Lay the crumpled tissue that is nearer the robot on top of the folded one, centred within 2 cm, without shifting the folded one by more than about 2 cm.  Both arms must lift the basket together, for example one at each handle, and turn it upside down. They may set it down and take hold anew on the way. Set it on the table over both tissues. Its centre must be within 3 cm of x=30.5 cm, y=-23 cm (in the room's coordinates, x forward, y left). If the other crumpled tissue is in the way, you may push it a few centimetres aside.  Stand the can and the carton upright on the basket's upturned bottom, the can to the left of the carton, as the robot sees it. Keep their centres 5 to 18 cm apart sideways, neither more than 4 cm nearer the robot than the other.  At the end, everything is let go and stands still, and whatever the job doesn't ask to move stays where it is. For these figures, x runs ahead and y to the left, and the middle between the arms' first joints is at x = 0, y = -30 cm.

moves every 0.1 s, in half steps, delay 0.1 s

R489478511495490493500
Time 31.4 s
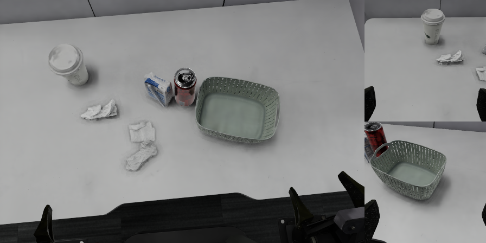C573 R566656268471545585595504531100 L423651255496551586600497506100

R475456524487480487500
R464440538484474482500
R459438546486470482500
R454446554486468484500
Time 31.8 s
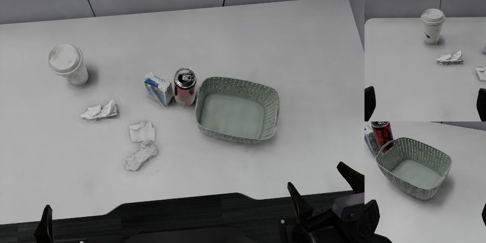C573 R562649273466554577591500541100 L423651255496551586600497506100

R454452558486470484500
R453460563487472487500
R451466567489474487500
R449474569491474489500
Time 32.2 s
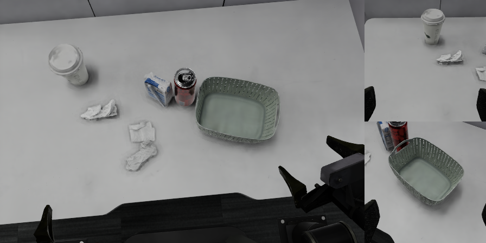C573 R554643284459566563583497556100 L423651255496551586600497506100

R446478571491474489500
R446486573493474491500
R444490573493474491500
R442498570493476493500
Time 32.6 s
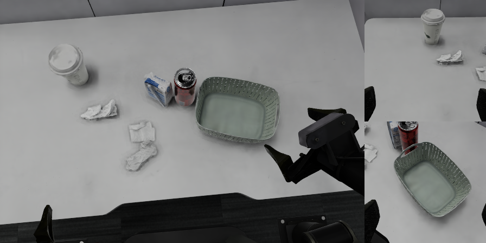C573 R547641294456572554575496566100 L423651255496551586600497506100

R442502570495476493500
R443510568495478493500
R441514568495478493500
R441520566494478495500
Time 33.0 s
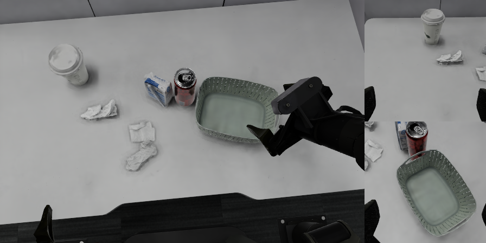C573 R539644305454578543566497575100 L423651255496551586600497506100

R441522564494478495500
R441526562496478496500
R439532560496480496500
R442536556496480498500
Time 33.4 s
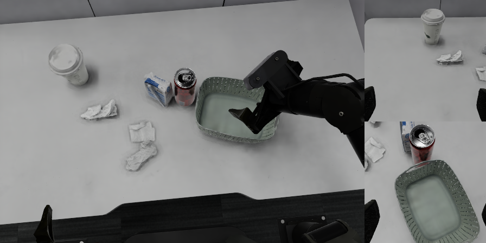C573 R529651315452582532555500583100 L423651255496551586600497506100

R442540554496480498500
R442542550496480498500
R441546548496482498500
R445544543496484498500
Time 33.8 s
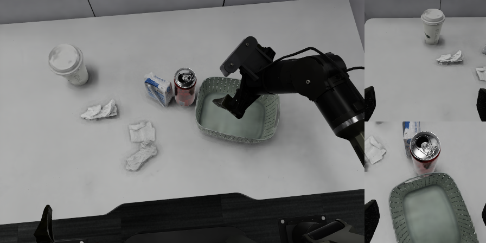C573 R522658322451584524547502588100 L423651255496551586600497506100

R452540535498486500500
R461534528498488500500
R472518519500492500500
R476514516502494502500
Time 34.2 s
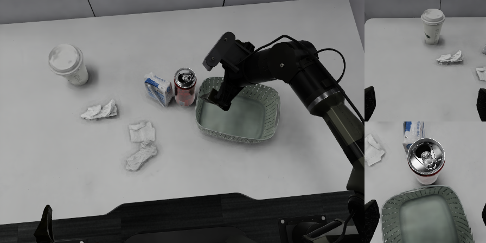C573 R516665327451585519542504591100 L423651255496551586600497506100

R476514514
R478516514502496502500
R478514514
R481512512502496500500
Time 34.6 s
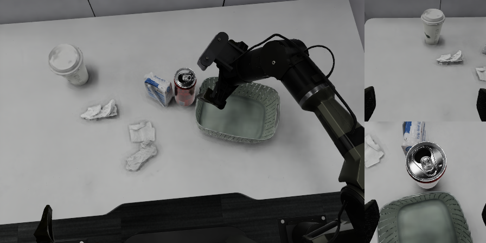C573 R514669328451586517540505591100 L423651255496551586600497506100

R481510512
R481510512502496502500
R483508512
R485504510
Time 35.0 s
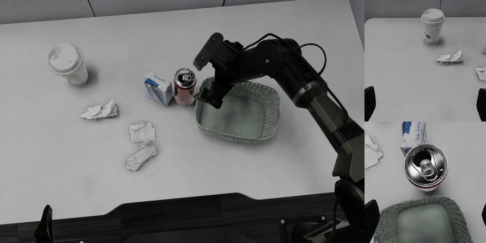C573 R512671329451586516539505592100 L423651255496551586600497506100

R489500507
R489496507
R491496505
R491496505
R491496505
R491496505
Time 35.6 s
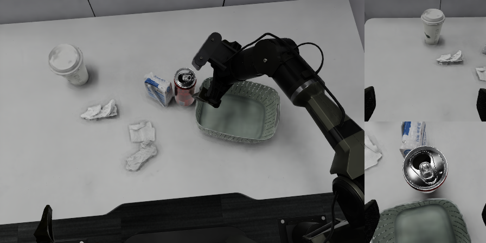C573 R512671329451585517539505592100 L423651255496551586600497506100

R496498504
hold
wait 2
R484518502
R467536505
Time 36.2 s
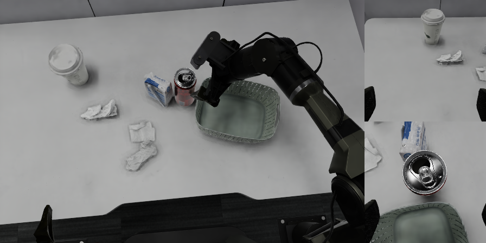C573 R511671330450585517538504592100 L423651255496551586600497506100

R459550508
R461554508
R467554509
R471552509
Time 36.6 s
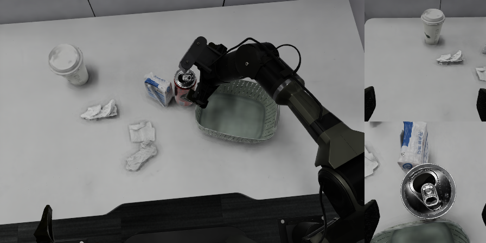C573 R503680332450585517538504593100 L423651255496551586600497506100

R477544508
R483538504
R490522503498500498460
R496510500500498498460
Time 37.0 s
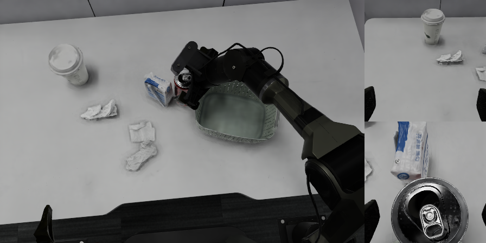C573 R500686332450585517538504592087 L423651255496551586600497506100

R500502498500498500460
R502500498500500500460
R502500500500500500460
R502500500500500500460
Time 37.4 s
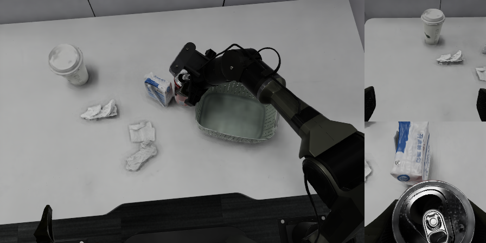C573 R500686332450585516538504593056 L423651255496551586600497506100

R502500500500500500460
R508480505500502500490
R513460509
R532468525500508500490
R552484540500512498490
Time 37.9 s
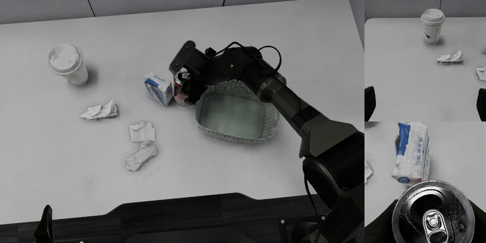C573 R501684335450585517539504592056 L423651255496551586600497506100

R565506551500514498490
R569518553500514498490
R571526550498512498490
R572528546498514500490
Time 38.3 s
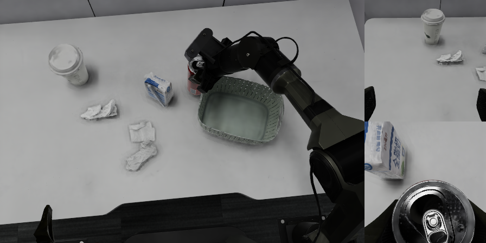C573 R511685342452585521546504589056 L423651255496551586600497506100

R577518536500516500490
R582510525500516500490
R588506509498516498490
R593502500498516498490
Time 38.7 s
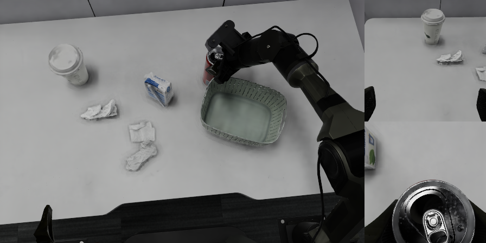C573 R523686348453585526554504584056 L423651255496551586600497506100

R595498494498516498490
R593494492498518500490
R591490491498518500490
R589486493500518500490
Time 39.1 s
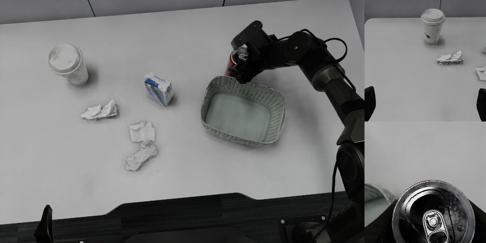C573 R541686347458585530564505577055 L423651255496551586600497506100

R589484493500516500490
R587482493502516500490
R587482491500516500490
R586482489500516500490
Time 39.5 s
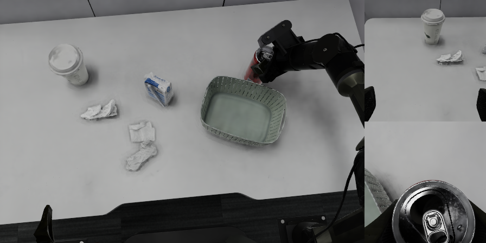C573 R554684347461585535571503571055 L423651255496551586600497506100

R584482487498516502490
R584484487498516502490
R582484484498514502490
R574486486498512502490
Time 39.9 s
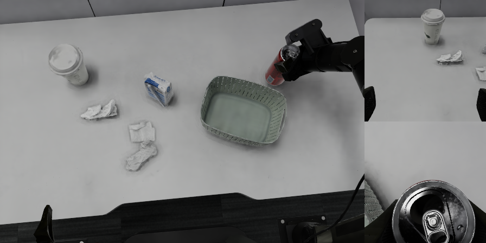C573 R568682347465585540578503563055 L423651255496551586600497506100

R554490485498508502490
R542498486498508502490
R533504487498506502490
R531506489
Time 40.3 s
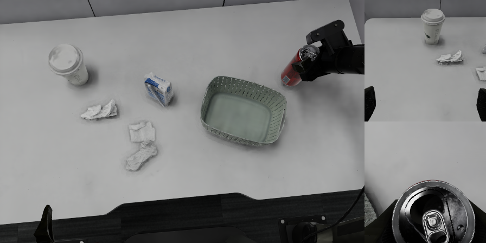C573 R577682346467585541581503558055 L423651255496551586600497506100

R525506489498504502490
R515510490
R505516490
R501520492
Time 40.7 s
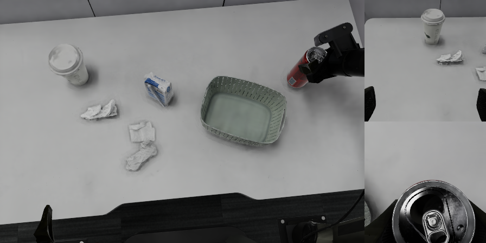C573 R580683345468585542582504557055 L423651255496551586600497506100

R503522494
R504524496
R504520496
R502514496
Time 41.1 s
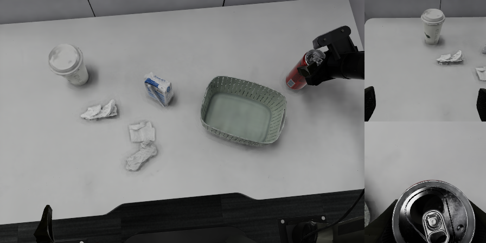C573 R580685345467585542582504557055 L423651255496551586600497506100

R502508496
R502508496
R502506496
R502506496
R500506496
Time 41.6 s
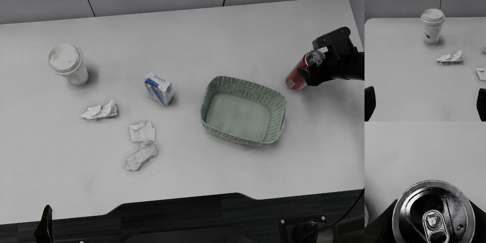C573 R581686345467585542582504557055 L423651255496551586600497506100

R500504496
hold
hold
hold
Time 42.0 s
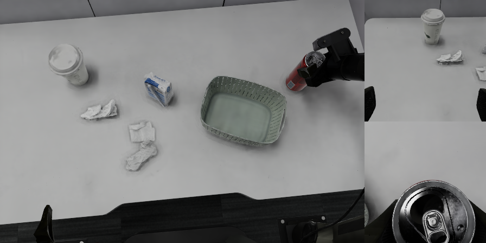C573 R581686345467585541582504557055 L423651255496551586600497506100

hold
R498500500500500500534
R498500500500500500534
R498500500500500500528
R500500500500500500508
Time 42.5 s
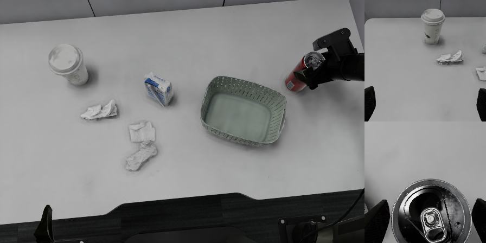C573 R581686345467585541582504557087 L423651255496551586600497506100

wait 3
R507478489
R516456478
R517436470
R513424467
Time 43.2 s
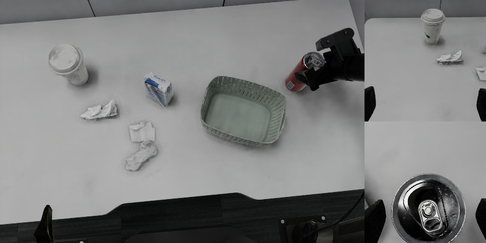C573 R582682342467585541583505556088 L423651255496551586600497506100

R488424483500492498500
R466426494498490498500
R445438504496488498500
R429446511496486496500
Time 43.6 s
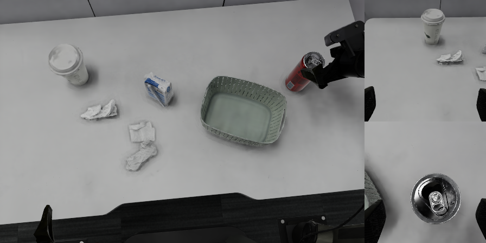C573 R577671342465585539580505560088 L423651255496551586600497506100

R423456510496486496500
R423464510496488496500
R421480510494488495500
R419490508494488495500
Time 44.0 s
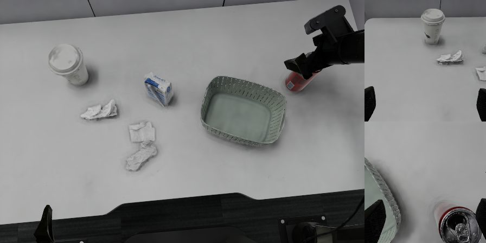C573 R565665344463586535575505566088 L423651255496551586600497506100

R419500506494488495500
R419506504496490496500
R419510502496490496500
R419512502498490496500
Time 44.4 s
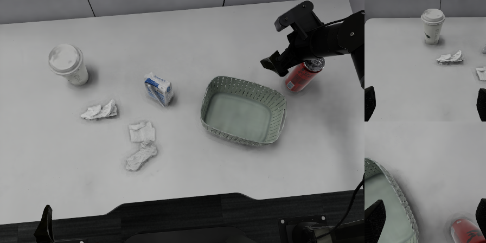C573 R551667344462588530570507571088 L423651255496551586600497506100

R419510504500490496500
R419510504502490496500
R419508502504490496500
R420508498504490496500
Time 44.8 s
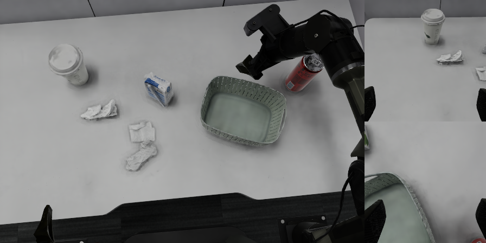C573 R536670343461588525565507575088 L423651255496551586600497506100

R420508496504492496500
R420508494504492496500
R419508490504492498500
R419506488504490498500
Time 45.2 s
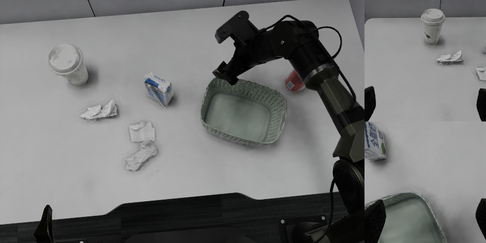C573 R523673340460589523561507579088 L423651255496551586600497506100

R421506484504490498500
R421506482506490499500
R422506480506492499500
R422506478506492499500
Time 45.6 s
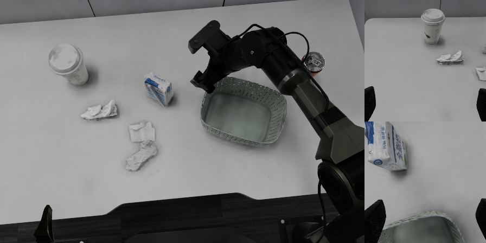C573 R509675335459589520555507583088 L423651255496551586600497506100

R449500489506496499500
R455502491506496499500
R455502491506496499500
R457502491506496499500
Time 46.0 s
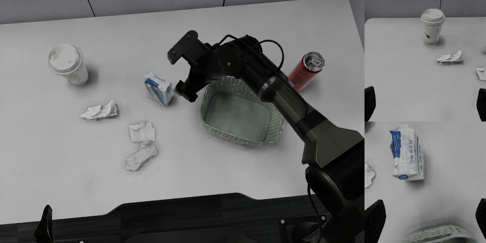C573 R500677332459589519552506585088 L423651255496551586600497506100

R466498494506496501500
R474502501
R477504506506498501500
R476506503
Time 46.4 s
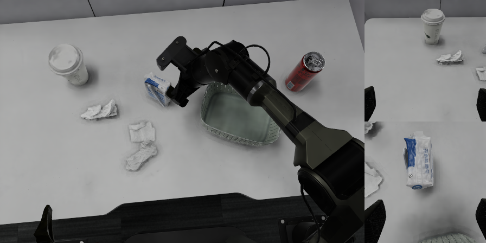C573 R496679330459589518550505586088 L423651255496551586600497506100

R477504504
R479500504
R481500506506498501500
R481500506
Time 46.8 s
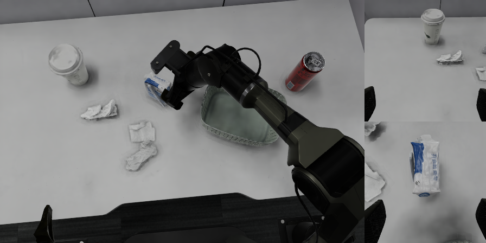C573 R493681329459589518550506587088 L423651255496551586600497506100

R483500506
R487496507
R491492507
R495490510
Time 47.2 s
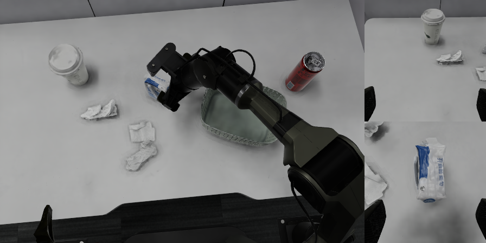C573 R491682328459589518549505587088 L423651255496551586600497506100

R495490510
R495490510
R497490510
R497492506
R498496504
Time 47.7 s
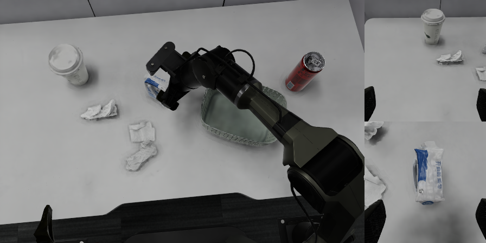C573 R491682329459589519549504587088 L423651255496551586600497506100

hold
hold
hold
hold
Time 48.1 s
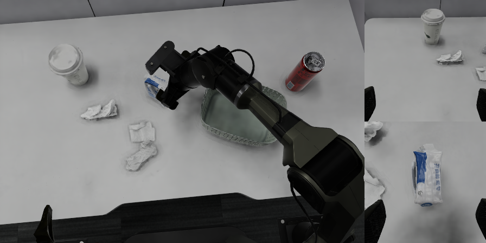C573 R490681330459589520549503587088 L423651255496551586600497506100

hold
R489520505500504500500
R477540510500508500500
R472554513498508500500
R472556515
R476552516
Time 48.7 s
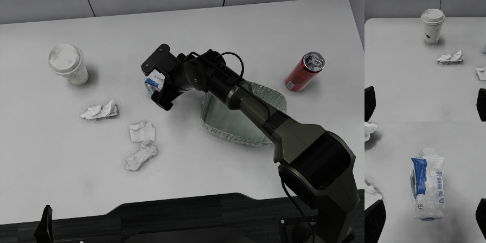C573 R487689331460589521552504585088 L423651255496551586600497506100

R476546516
R481538512
R483530508
R489518505502500500460
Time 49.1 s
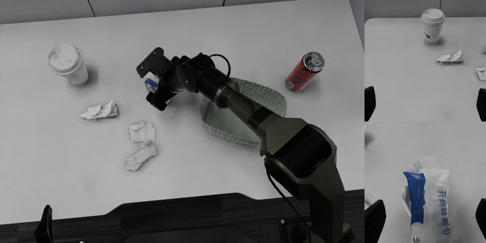C573 R483697333460589521552504585081 L423651255496551586600497506100

R496506502502500500460
R498500502500500500460
R500500500500500500460
R502500498500500500460
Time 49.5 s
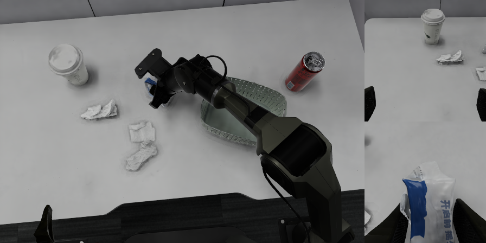C573 R482697334460589522552503585037 L423651255496551586600497506100

R502502498498500500464
R502502498498500500464
R502502498500500500465
R505482494
R507460491
R515448473498506500490
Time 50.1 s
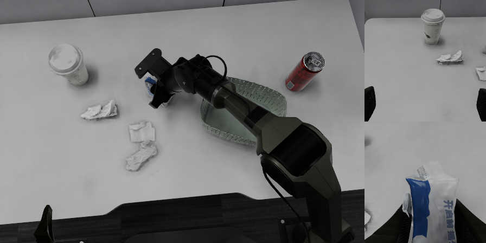C573 R483696334460589521553503585037 L423651255496551586600497506100

R525442456498508500490
R532452439500512500490
R540464428500512498490
R540472428500514500490
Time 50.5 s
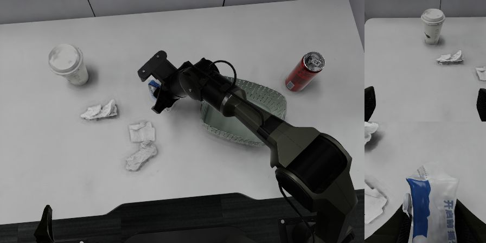C573 R488689325462590523557504582037 L423651255496551586600497506100

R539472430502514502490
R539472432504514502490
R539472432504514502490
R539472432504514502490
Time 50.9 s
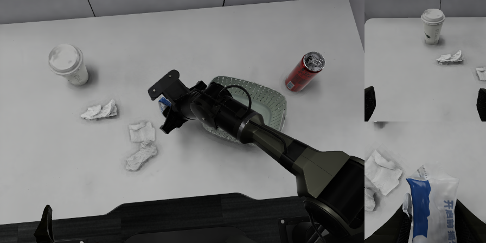C573 R495685312465590526564503577037 L423651255496551586600497506100

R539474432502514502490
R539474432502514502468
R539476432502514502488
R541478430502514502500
